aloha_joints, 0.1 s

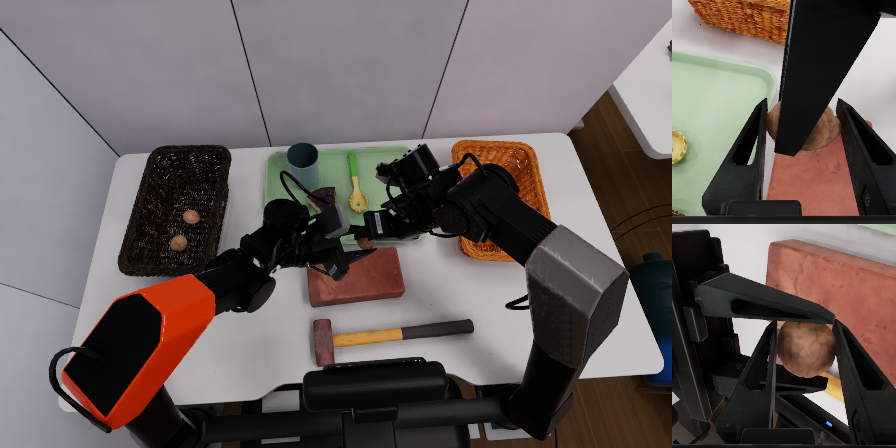R joints 35 114 -106 55 27 30, 299 -42 160, 11 59 -80, 18 -80 -57, 31. L joints -39 108 -60 -27 -34 13, 297 -41 153, 22 -93 -30, -97 -23 0, 40. Camera 50 29 766, 42 -3 -91, -7 -100 0
[-0.677, 1.880, -1.042, -0.474, -0.593, 0.234, 0.43, 0.602, 1.995, -1.857, 0.958, 0.464, 0.526, 0.34]

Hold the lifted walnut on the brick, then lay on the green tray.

[-0.677, 1.881, -1.045, -0.470, -0.592, 0.234, 0.00, 0.602, 1.994, -1.855, 0.954, 0.463, 0.526, 0.58]
